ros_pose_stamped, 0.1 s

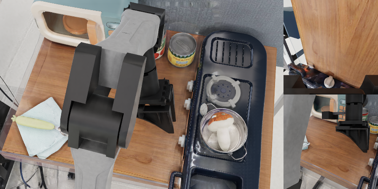R 290 -116 56, -46 -23 -86, 89 -2 -46, 37. Camera -26 -103 822, 44 7 -90, 17 -99 0
pose: {position: {x: 0.2901, y: -0.1160, z: 0.0560}, orientation: {x: -0.671, y: -0.693, z: 0.250, w: 0.087}}
gripper: {position: 0.0368}

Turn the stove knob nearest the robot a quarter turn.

pose: {position: {x: 0.2907, y: -0.1230, z: 0.0595}, orientation: {x: -0.669, y: -0.691, z: 0.258, w: 0.089}}
gripper: {position: 0.0366}
